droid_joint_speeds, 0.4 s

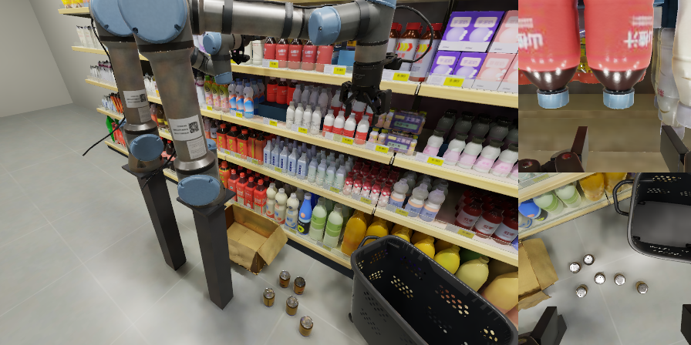R joints -134 -86 -98 -77 94 -24, 283 -630 1052, 16 -6 -99, -34 -94 0, 88. L joints -109 -93 -116 32 106 180, 560 -57 1263, 100 -5 7, 5 100 0, 54. Camera -455 -775 1298, 69 49 -54, 58 -81 0

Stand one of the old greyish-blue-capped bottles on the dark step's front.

[0.00, 0.00, 0.00, 0.00, 0.00, 0.00, 0.00, 0.03, -0.10, 0.10, 0.00, -0.04, -0.01, 0.38]
